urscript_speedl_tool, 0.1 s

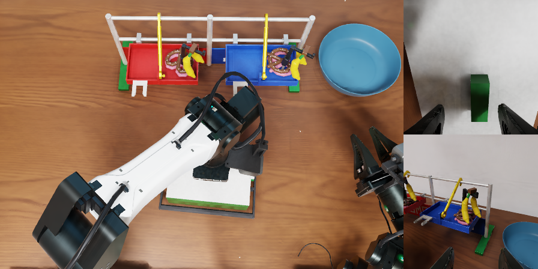R 287 664 228, -36 4 93, 93 0 36, 34. L 18 793 213, 2 100 1, -11 2 -99, 43. Camera 901, -1 94 33, 100 1 0

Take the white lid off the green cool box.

speedl(in_tool([0.000, 0.000, 0.000, 0.00, 0.00, 0.00]), a=5) # right
rq_move(160) # right
speedl(in_tool([-0.002, -0.004, 0.030, 0.00, 0.00, 0.00]), a=5) # left
rq_move(131) # left
